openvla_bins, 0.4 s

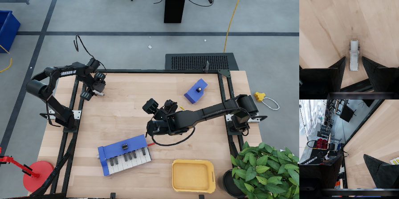R 9 30 867, -45 -49 74, 55 50 67, 54. L -326 -48 1127, 12 46 88, -45 82 -36, 41. Camera 1013, -2 -42 -91

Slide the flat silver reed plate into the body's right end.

128 128 128 128 128 128 176 128 128 128 128 128 128 31
